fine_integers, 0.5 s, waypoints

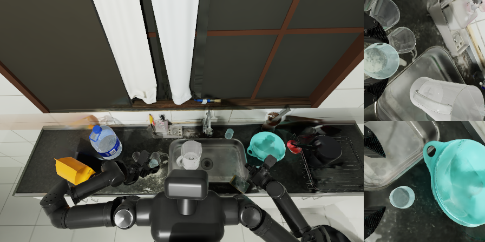R 281 -423 127, 43 -20 -88, -64 -76 -14, 80. L 327 203 133, 49 -39 -78, -62 -79 0, 53. Camera -113 4 1321, 54 1 -84, -1 -100 -2
28139,-42344,12738,28101,-10806,7570,7967,32682,20347,13320,26243,-9074,9214,5309

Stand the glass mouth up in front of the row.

27591,-44335,11756,27528,-9377,7667,8032,32297,20316,9848,26273,-9087,9032,1256
